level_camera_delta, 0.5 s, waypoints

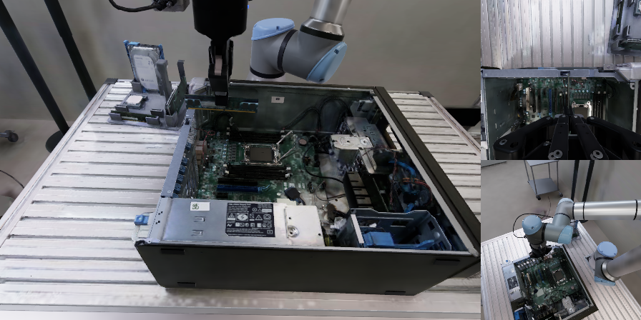R -22 245 387, 0 100 1, 4 -1 100, 3. Camera 468, 3 72 69, 100 -4 0

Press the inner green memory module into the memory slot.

R578645482500500500497
